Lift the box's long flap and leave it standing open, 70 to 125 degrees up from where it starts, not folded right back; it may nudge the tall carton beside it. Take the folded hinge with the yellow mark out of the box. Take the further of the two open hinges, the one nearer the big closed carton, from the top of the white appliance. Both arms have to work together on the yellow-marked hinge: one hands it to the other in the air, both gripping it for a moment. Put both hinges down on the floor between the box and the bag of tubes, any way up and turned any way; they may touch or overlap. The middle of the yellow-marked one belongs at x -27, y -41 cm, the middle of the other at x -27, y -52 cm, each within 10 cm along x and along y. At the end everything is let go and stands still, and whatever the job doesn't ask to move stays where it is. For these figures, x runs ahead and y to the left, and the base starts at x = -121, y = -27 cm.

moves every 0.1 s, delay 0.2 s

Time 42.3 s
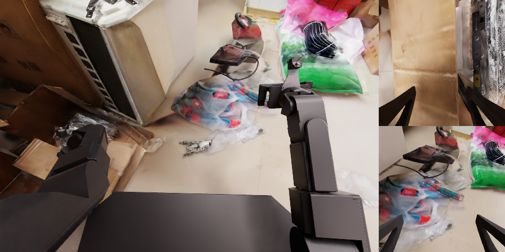C559 R577604352509553584599487498099e584604238 L387670305446577467532555577070e436598262

L481451495516500503500
L483457484514500501500
L483462477514500500500
L480466471513499500500
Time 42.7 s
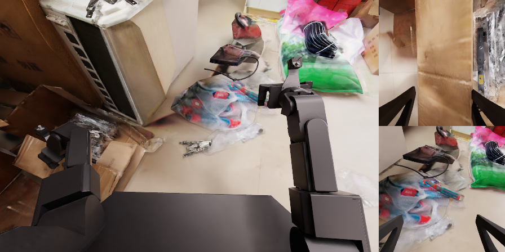C559 R577604352509553584599487498099e584604238 L383656303449583479534542584070e435603245

L478468466513499500500
L480476470510499500500
L483482476507499502500e502502474
L488488485506500501500e504502484
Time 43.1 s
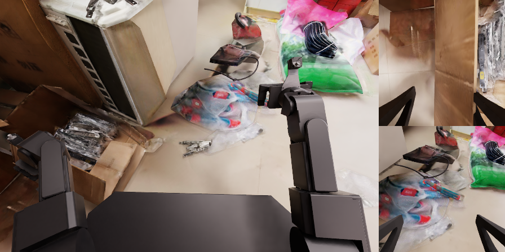C559 R577604352509553584599487498099e584604238 L380647295454588492536526590070e434605230

L493491489505499500500
L497497488
L498499489502500500500
L497499489503500500500
